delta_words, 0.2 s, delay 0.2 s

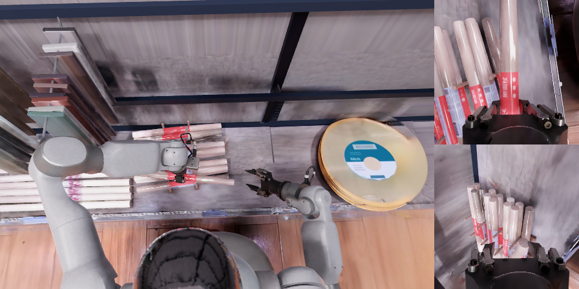R 130 1209 345, -65 63 43, 12 64 -76, 57. L -122 1262 362, 4 100 4, -11 4 -99, 30. Camera 1412, 1 93 37, 100 -1 0

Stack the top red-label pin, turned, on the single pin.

R right 0 tipaway 0 open 1 L left 13 down 18 near 1 tipaway 9 ccw 15 tipleft 2 close 30
